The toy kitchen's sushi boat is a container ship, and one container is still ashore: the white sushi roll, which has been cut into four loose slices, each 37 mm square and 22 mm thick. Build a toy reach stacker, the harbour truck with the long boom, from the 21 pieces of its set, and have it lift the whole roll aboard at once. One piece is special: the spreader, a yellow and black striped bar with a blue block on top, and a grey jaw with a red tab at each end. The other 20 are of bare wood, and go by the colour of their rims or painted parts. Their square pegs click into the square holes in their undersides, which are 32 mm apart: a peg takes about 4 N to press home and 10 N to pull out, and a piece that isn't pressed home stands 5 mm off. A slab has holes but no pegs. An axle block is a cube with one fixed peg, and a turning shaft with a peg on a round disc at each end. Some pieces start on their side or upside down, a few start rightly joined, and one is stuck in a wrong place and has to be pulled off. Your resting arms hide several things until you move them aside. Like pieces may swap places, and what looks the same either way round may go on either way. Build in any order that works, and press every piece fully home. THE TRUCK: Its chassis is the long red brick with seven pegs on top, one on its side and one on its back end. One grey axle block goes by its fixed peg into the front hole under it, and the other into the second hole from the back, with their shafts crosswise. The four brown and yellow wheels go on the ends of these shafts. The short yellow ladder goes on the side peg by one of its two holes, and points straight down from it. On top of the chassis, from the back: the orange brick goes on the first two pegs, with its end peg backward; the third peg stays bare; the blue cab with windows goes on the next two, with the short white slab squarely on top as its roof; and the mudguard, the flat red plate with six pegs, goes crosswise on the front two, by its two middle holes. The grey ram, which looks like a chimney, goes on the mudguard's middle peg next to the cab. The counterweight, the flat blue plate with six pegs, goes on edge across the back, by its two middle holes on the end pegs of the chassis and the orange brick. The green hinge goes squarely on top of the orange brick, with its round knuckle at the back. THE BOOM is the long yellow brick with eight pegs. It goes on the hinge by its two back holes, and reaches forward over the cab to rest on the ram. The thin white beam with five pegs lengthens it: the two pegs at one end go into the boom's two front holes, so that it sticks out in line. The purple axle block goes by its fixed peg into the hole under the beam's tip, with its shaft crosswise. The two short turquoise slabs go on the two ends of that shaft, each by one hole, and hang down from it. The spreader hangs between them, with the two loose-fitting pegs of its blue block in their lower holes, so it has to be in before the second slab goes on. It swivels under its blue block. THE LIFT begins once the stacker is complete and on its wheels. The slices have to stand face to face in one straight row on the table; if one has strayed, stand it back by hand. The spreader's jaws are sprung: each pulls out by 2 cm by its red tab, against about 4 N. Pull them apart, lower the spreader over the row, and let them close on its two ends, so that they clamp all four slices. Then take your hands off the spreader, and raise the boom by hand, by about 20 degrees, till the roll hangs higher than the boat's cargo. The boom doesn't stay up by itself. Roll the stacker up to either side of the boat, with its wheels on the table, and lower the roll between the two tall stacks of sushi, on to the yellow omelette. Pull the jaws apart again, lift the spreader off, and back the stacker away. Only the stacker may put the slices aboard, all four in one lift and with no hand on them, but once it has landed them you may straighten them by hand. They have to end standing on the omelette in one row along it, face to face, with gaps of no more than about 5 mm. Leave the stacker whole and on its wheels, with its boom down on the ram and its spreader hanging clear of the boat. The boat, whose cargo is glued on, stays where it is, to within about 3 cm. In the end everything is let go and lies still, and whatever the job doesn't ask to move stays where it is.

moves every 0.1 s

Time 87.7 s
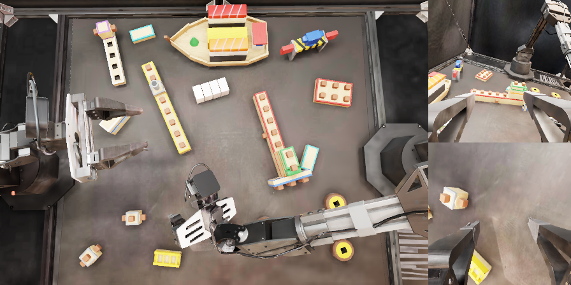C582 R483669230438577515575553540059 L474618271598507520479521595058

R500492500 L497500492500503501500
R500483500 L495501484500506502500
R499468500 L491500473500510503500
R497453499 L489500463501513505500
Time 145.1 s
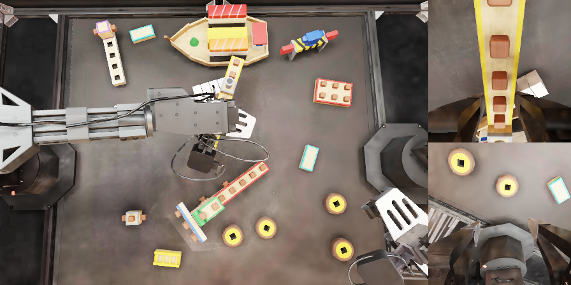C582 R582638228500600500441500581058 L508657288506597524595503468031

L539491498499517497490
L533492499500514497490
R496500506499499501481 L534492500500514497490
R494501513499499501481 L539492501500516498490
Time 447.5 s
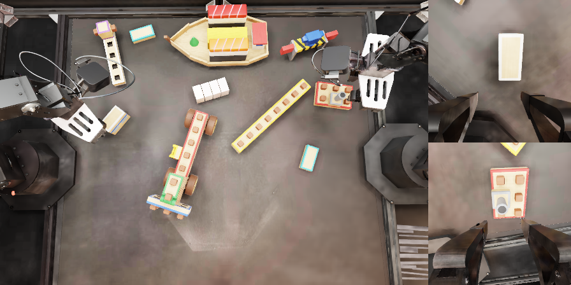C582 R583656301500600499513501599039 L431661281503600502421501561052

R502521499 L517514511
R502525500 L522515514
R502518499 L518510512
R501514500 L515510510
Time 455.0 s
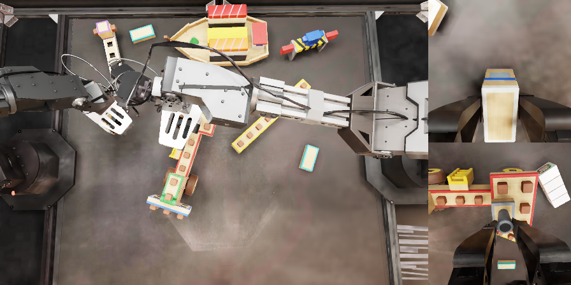C582 R492643279502600499527500596016 L440676286501600500421500561031

R497498494
R498494494
R498489494
R498486494
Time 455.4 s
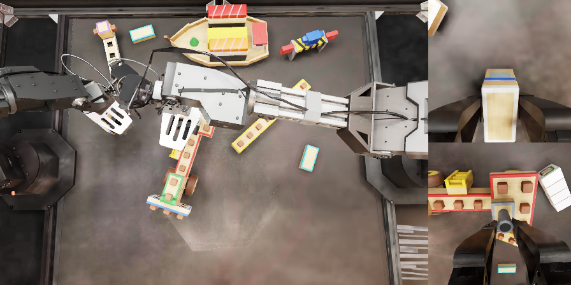C582 R492646279502600499527500596016 L440676286501600500421500561031

R498485494500500503490
R498485495500500503490
R498485494500500503490
R497485495501500504490
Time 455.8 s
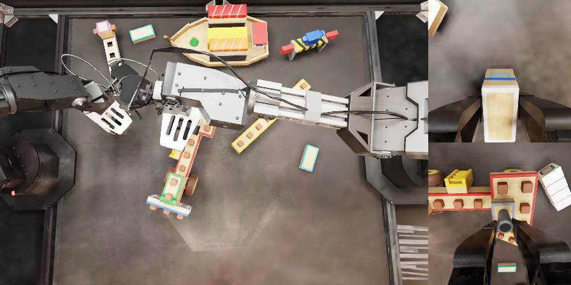C582 R492646279503600499527500596016 L440676286501600500421500561031

R497485495501500504490
R498485495501500503490
R498485494
R498485494500500503490
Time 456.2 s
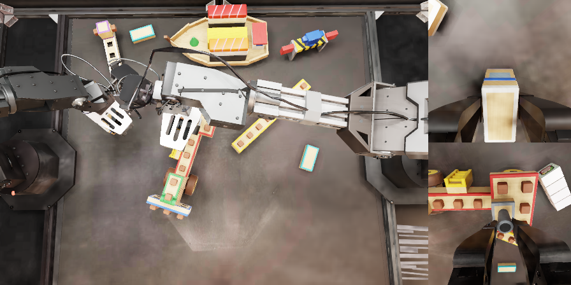C582 R492645279503600499527500596016 L440676286501600500421500561031

R497485495500500504490
R497485495501500504490
R497486495501500503490
R498486494500500503490
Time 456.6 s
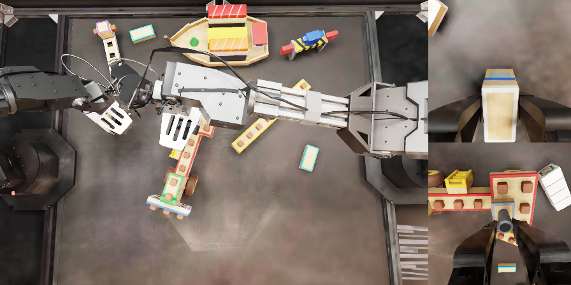C582 R492645279502600499527500596016 L440676286501600500421500561031

R498486495500500503490
R497485495501500504490
R498486495501500503490
R498485495501500503490
R498485495500500503490
R497486494500500503490
R497486495501500504490
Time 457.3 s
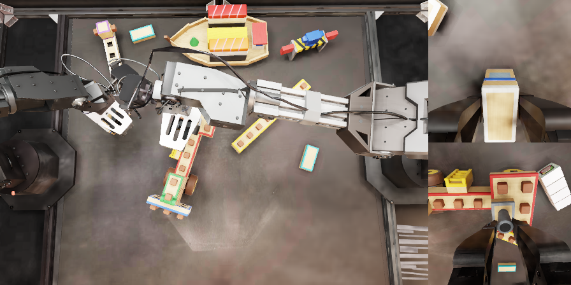C582 R492645279503600499527500596016 L440676286501600500421500561031

R497486495501500504490
R498486495501500503490
R498485494500500503490
R499486495
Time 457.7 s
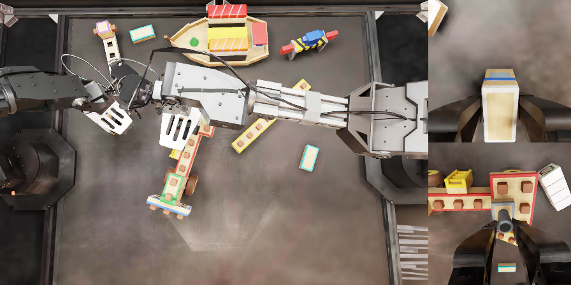C582 R492646279503600499527500596016 L440676286501600500421500561031

R498486494501500503490
R497485494501500504490
R498486494500500503490
R498485495500500503490
R499486495500500503490
R498485495501500504490
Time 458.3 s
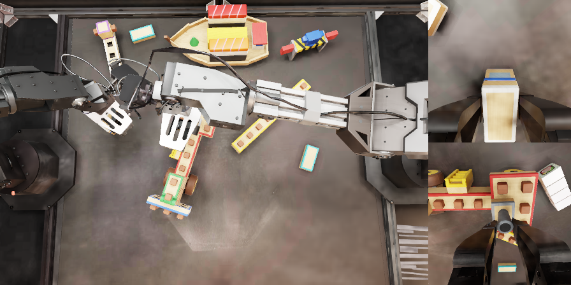C582 R492646279503600499527500596016 L440676286501600500421500561031

R497485496501500504490
R498485495501500503490
R498485495500500503490
R498485495500500503490
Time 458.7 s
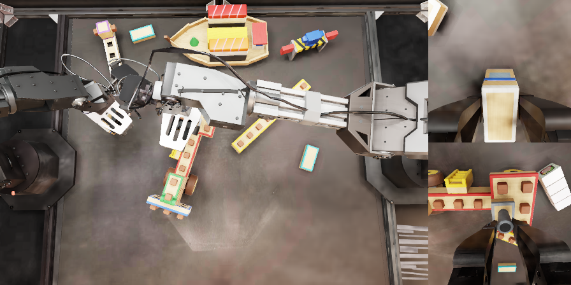C582 R492646279503600499527500596016 L440676286501600500421500561031

R498485495501500504490
R498486495501500504490
R498486495501500503490
R498485495500500503490
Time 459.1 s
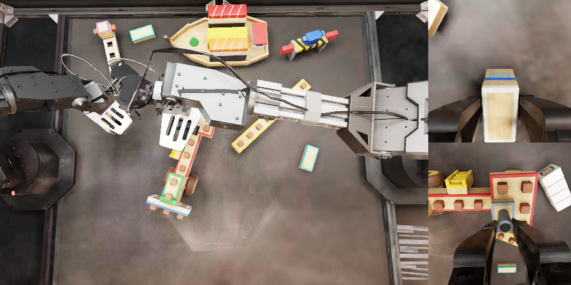C582 R492646279502600499527500596016 L440676286501600500421500561031

R498486494500500503490
R497486495501500503490
R497486495501500503490
R497485495500500504490
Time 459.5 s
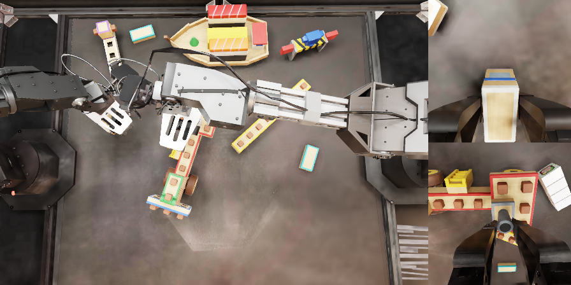C582 R492646279503600499527500596016 L440676286501600500421500561031

R498485494500500504490
R497486495501500504490
R498485495501500503490
R498485495500500503490
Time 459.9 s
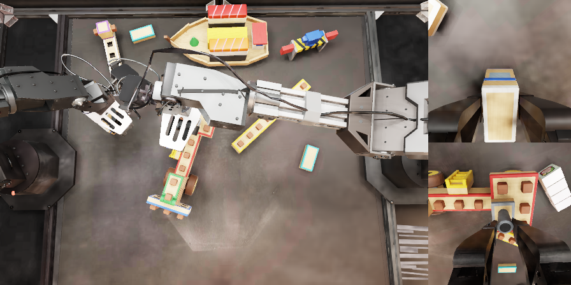C582 R492646279502600499527500596016 L440676286501600500421500561031

R501483494501502503490
R503479494501503503490
R503480493501503503490
R502482494501501503490
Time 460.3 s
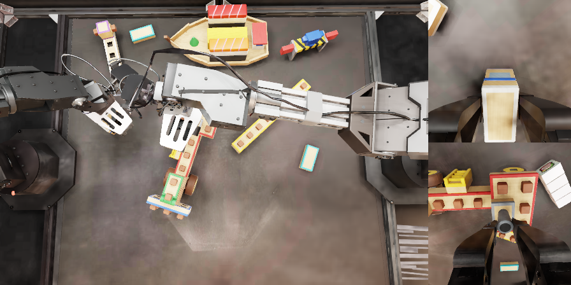C582 R493646279503600499530500595016 L440676286501600500421500561031

R500484494501500504490
R499485494501500504490
R500486494500500504490
R500485494500500504490
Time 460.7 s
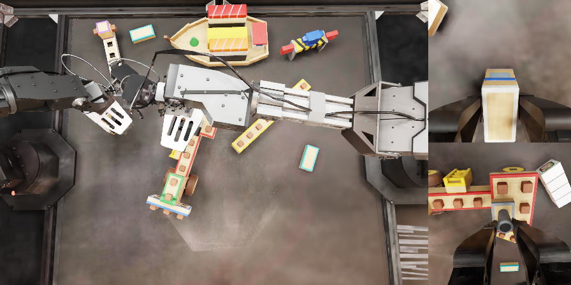C582 R493646279502600500530500595016 L440676286501600500421500561031

R499486495500500503490
R499485495500500503490
R499485495
R499485495501500503490
R499485495500500503490
R499485495500500503490
R499485495501500503490
R499485495501500503490
R498485495500500503490
R498485495500500503490
R498485495500500503490
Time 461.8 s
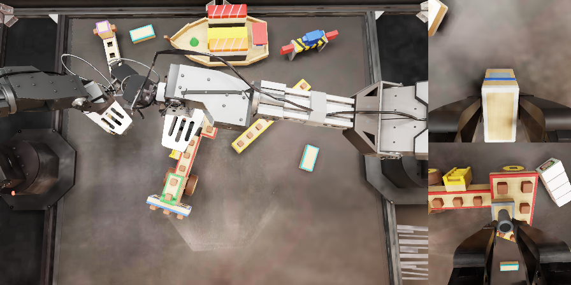C582 R493646278503600499530500595016 L440676286501600500421500561031

R498485495501500504490
R498486495501500504490
R498486495501500504490
R498486495500500503490
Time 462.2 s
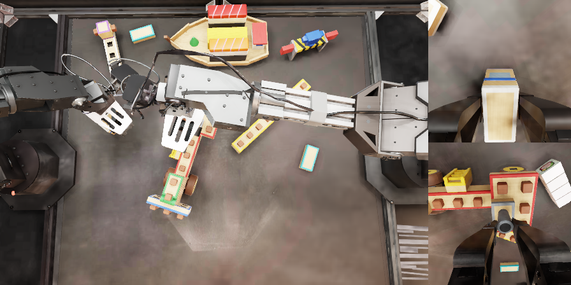C582 R493646278502600500530500595016 L440676286501600500421500561031

R498485495
R498485495500500503490
R498486495501500503490
R498486495501500503490
R497486495500500504490
R497486495500500504490
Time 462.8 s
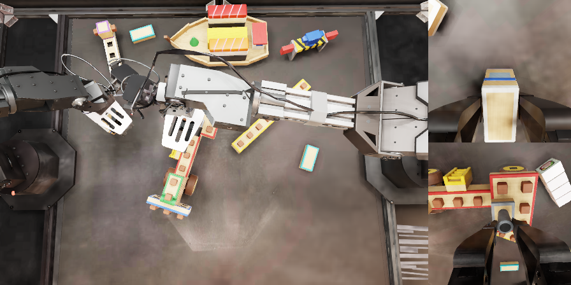C582 R493645278502600499530500595016 L440676286501600500421500561031

R498486495501500503490
R499486496
R498486495500500503490
R498486495500500503490
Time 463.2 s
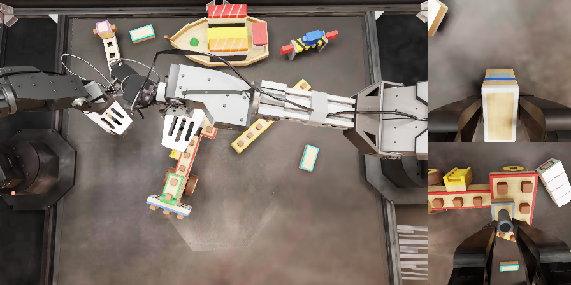C582 R493645278503600499530500595016 L440676286501600500421500561031

R498486495500500503490
R497483493501500505490
R496481490502500507490
R497481490501500506490
R498481491501500505490
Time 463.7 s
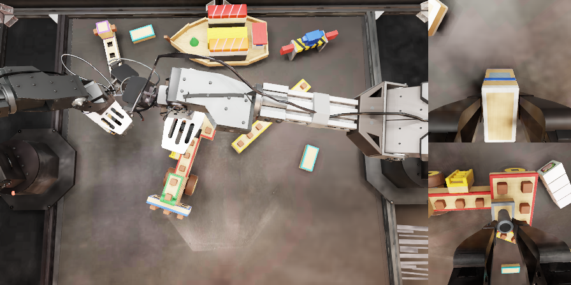C582 R493646278501600500530500595016 L440676286501600500421500561031

R499482493501500504490
R499483494501500504490
R499483493500500504490
R499484494500500504490
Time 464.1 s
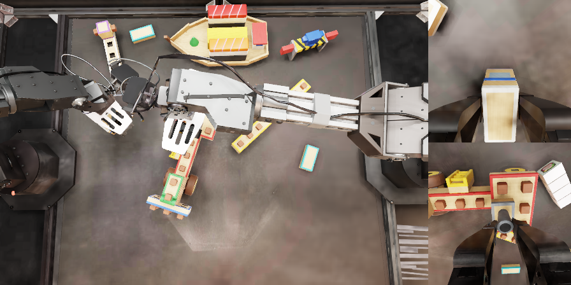C582 R493646278500600500530499595016 L440676286501600500421500561031

R499485494500500504490
R499485494500500504490
R499484494500500504490
R499484494500500504490
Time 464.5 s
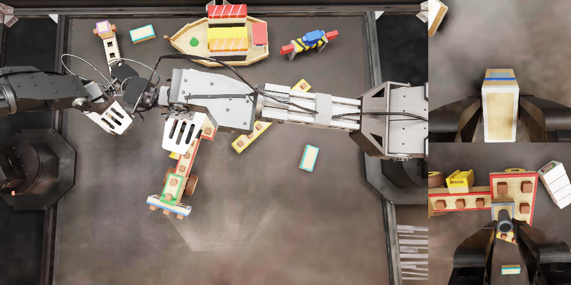C582 R493646278500600501530500595016 L440676286501600500421500561031

R498484493500500504490
R499485494500500503490
R499484494500500503490
R499485494500500503490
R498485494500500503490
R498485493500500503490
R498484493500500504490
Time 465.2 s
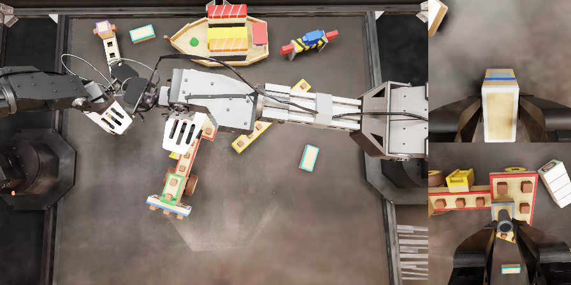C582 R493646277500600500530500595016 L440676286501600500421500561031

R497485495501500504490
R498484495501500504490
R498485494500500503490
R498484494500500504490
R498485494500500504490
R498484494500500504490
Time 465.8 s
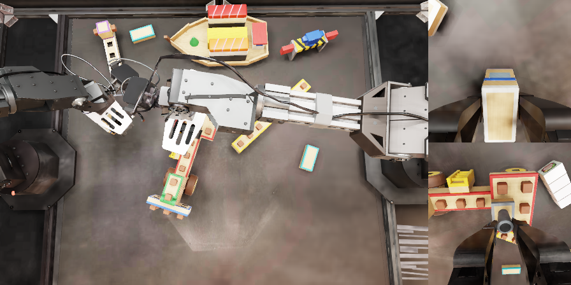C582 R493646277500600500530500595016 L440676286501600500421500561031

R499484494500500503490
R499484494500500503490
R499484494500500503490
R498484494500500504490
R498484494500500504490
R498484494500500504490
R499484495501500503490
R499484495501500503490
R498484494500500503490
R498484493500500504490
R497485494500500504490
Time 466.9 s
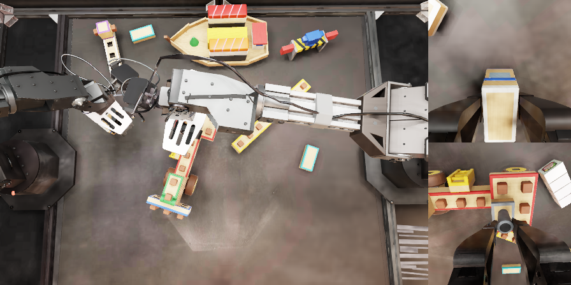C582 R493646277500600500530500595016 L440676286501600500421500561031

R498487494501500504490
R498487494501500503490
R498487495501500503490
R498485495500500503490
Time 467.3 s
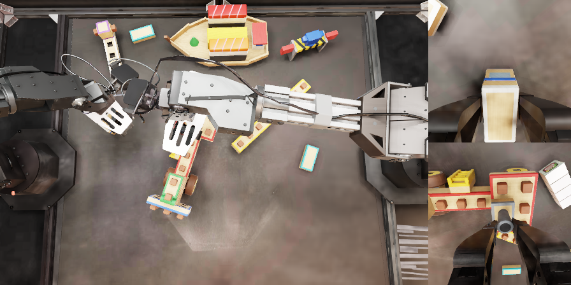C582 R493646277500600500530500595016 L440676286501600500421500561031

R498485495500500504490
R498485495500500504490
R498486495501500503490
R499484495501500503490
R498484495500500504490
R498484495500500504490
R498484495501500503490
R498484495501500503490
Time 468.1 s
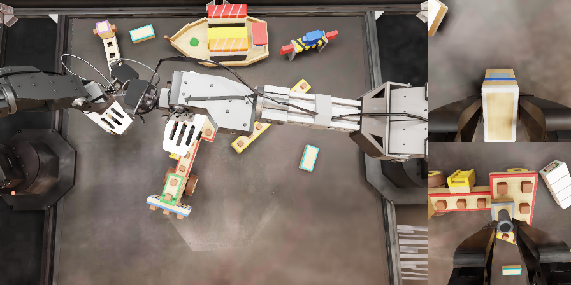C582 R493647277500600500530500595016 L440676286501600500421500561031

R498484495500500504490
R497484495500500504490
R498484495501500504490
R498484495501500504490
R498484495501500503490
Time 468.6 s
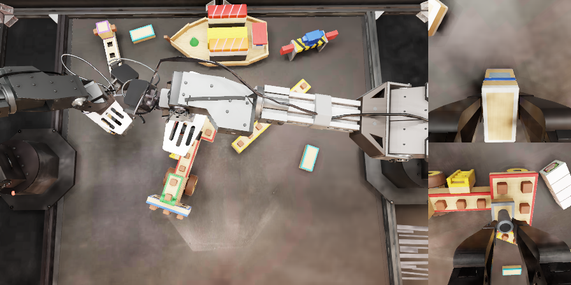C582 R493647277500600500530500595016 L440676286501600500421500561031

R498484496500500504490
R498483496500500504490
R498483495501500504490
R498483495501500504490
R498484495501500504490
R498484496500500504490
R498483496500500504490
R498482495501500504490
R498483495501500503490
R498483496501500503490
R498483496500500504490
R497484496501500504490
R497484495501500504490
R498485495501500504490
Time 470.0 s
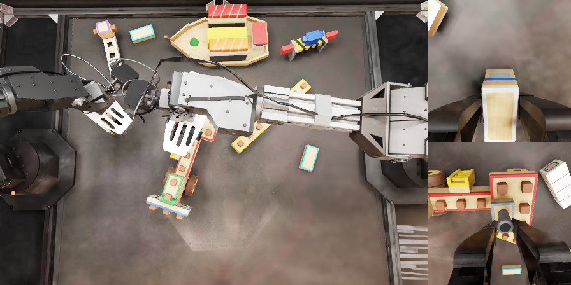C582 R493647277500600500530500595016 L440676286501600500421500561031

R498487495501500504490
R498488495501501504490
R498488495501501504490
R498490495501500504490
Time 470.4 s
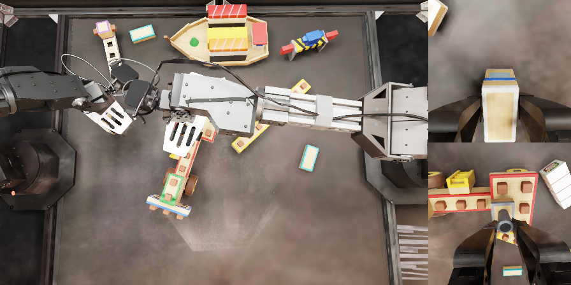C582 R493647277500600501531500595016 L440676286501600500421500561031

R498491495500500504490
R498493495500500503490
R498494496501500503490
R498495496501501503490
